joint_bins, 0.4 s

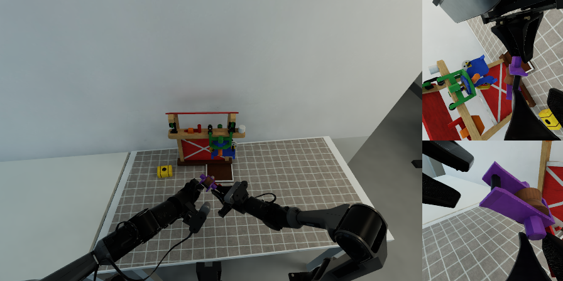R joints 44 92 -31 -13 -45 11, 287 3 180, 63 74 -22, 76 -65 0, 16. L joints -50 61 -48 23 29 66, 249 68 246, 65 -50 -58, -37 46 -81, 32. Camera -101 43 889, 67 -4 -75, -6 -100 0

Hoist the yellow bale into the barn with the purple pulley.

150 144 122 206 120 157 0 128 128 128 128 128 128 79
